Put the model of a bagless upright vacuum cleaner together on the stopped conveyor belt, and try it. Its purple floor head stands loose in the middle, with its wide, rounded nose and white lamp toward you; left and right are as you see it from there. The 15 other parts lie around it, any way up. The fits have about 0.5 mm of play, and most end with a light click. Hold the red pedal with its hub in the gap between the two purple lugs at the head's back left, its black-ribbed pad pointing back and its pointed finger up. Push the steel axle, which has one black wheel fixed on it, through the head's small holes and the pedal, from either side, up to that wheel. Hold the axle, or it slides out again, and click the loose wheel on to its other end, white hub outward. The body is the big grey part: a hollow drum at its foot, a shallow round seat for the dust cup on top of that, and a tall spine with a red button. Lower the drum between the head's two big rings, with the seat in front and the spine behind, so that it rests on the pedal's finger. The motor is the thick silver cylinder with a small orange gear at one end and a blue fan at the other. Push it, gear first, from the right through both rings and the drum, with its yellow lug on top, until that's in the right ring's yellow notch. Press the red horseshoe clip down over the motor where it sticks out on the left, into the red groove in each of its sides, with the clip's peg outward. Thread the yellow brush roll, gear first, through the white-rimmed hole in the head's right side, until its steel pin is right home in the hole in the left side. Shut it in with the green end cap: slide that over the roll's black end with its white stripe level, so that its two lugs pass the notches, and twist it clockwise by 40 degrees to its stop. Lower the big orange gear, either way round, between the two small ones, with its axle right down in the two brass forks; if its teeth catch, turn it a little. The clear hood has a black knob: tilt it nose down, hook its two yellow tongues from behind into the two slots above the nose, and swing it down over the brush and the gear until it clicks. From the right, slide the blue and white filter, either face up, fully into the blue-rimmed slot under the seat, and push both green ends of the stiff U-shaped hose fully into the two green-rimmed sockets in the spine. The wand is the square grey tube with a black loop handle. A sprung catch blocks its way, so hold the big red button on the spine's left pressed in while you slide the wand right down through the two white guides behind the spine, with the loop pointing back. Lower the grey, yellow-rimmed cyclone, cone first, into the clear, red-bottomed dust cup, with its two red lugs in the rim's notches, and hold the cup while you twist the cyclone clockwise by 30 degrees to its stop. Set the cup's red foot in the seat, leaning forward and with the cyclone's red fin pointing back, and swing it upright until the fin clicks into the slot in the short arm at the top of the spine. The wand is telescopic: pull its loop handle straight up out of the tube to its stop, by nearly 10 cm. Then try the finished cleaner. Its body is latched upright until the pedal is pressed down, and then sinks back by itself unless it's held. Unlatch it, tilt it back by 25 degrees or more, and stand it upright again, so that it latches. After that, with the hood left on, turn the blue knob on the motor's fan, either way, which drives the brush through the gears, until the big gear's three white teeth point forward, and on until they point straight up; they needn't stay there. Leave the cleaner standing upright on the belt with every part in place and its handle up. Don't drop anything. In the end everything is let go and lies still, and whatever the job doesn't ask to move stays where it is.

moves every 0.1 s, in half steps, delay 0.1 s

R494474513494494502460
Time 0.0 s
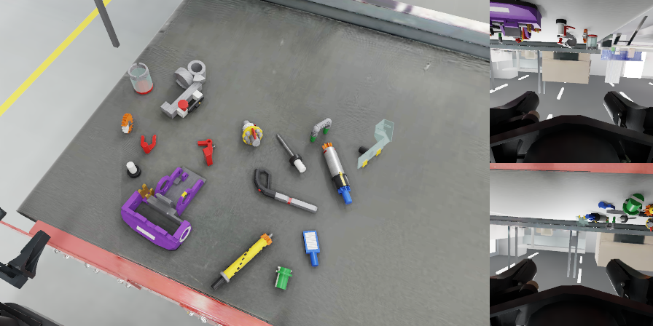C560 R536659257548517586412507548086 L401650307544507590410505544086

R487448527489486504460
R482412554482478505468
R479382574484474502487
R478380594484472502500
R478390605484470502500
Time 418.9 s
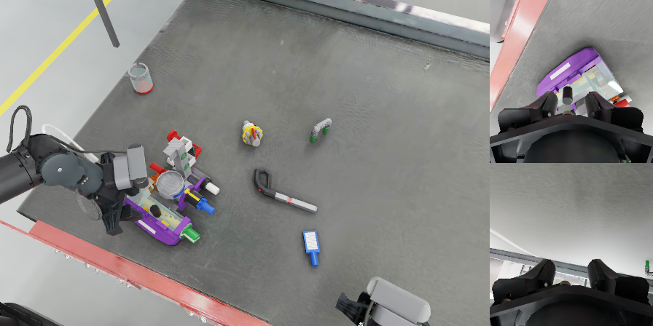C560 R570657278557554562419527552039 L444665323530595511471498596035

R502514538506478483500 L478492509508480488500
R480520548508468488500 L472492511510478486500
R458532552509458496500 L465488515513474482500
R440540555509452501500 L455484517516466479500
R445528542506464504500 L472490515511474483500
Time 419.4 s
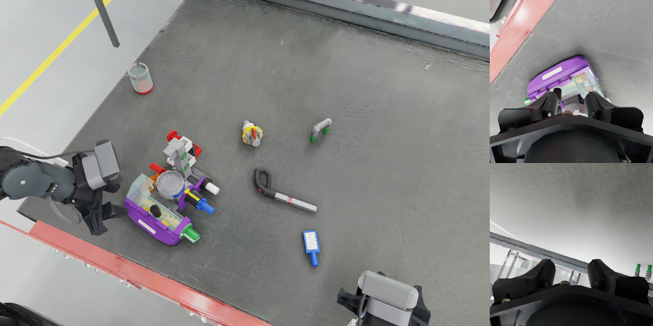C560 R570662285551548571414531540039 L437661323536591523457495590035

R438530534505464509500 L470488518513472482500
R432534528506464515500 L464486518514470482500
R417542525503462520500 L455480521517464477500
R413544520502462523500 L450478525519462476500
R415542513501464525500 L449478528521460475500
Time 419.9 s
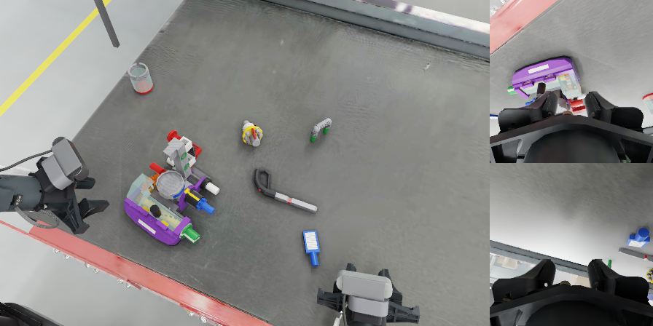C560 R559669291529550582405523520039 L427657325540583539438493578035

R415540507499466526500 L449476528521460475500
R416536500497468527500 L449476528521460475500
R421534496497472527500 L449476530522464479500
R440524495497480520500 L466484528516474485500
R452520499499486515500 L472484528515478488500
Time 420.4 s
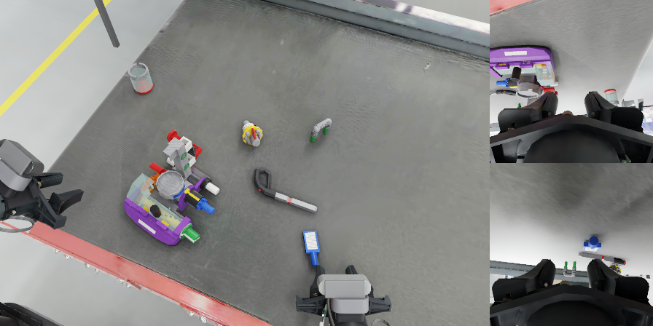C560 R546676293504554584400508500039 L416652326539571559419496558035

R463518503499490513500 L475486529515478488500
R465518505500490511500 L475486529515478488500
R468514506500492511500 L478488527514482491500
R472508504501492508500 L487490527511488494500
R477504507502494506500 L490492525511490494500
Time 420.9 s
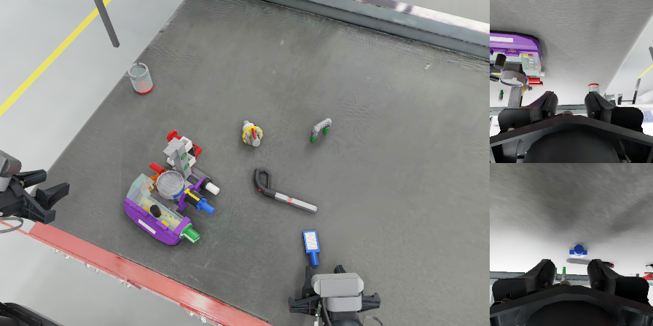C560 R542680294496556583400501495039 L410649327535565568411500546035

R482504509503496503500 L490492525511490494500
R483504513 L488492526511490494500
R488502513 L487490527512488493500
R489502515 L488488526512488493500
R489498511 L494492524511492496500
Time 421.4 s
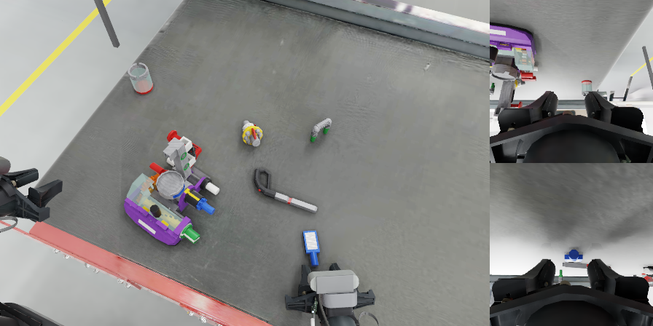C560 R540682295495556583400500494039 L407648328533562572409502541035

R490494508 L498494524508496499500
R491492504 L500496523506498500500
R493494503 L503496525506498500500
R492494501 L502496523507500502500
R492494501 L504496522507500502500
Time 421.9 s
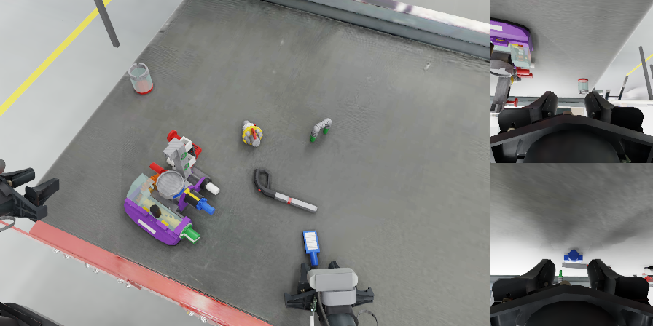C560 R540683296495556583400500494039 L406647328532560574407502538035

R492494501 L503498520
R492494501 L504500516
R494496500 L504498509
R496498500 L501498504
R496498500
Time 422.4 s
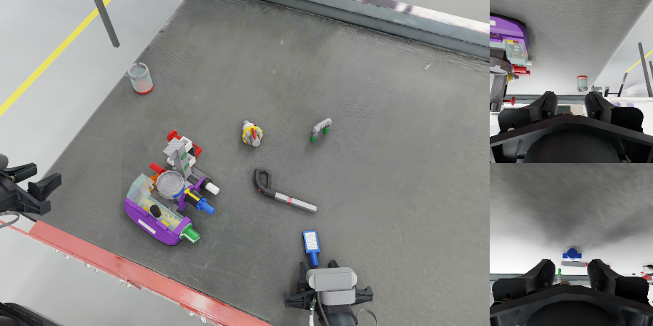C560 R540682296494555583400500493039 L406647331531558575407501538035

hold
hold
hold
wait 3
R499506509
R500510517
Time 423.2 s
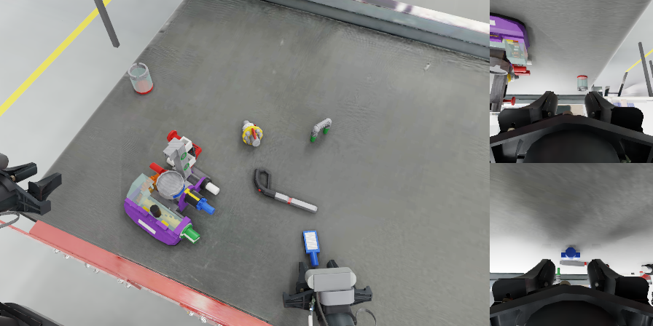C560 R539682296494554584400500493039 L406647331531558575407501538035

R501512521
R504514522
R507512523
R507510519
R509510518
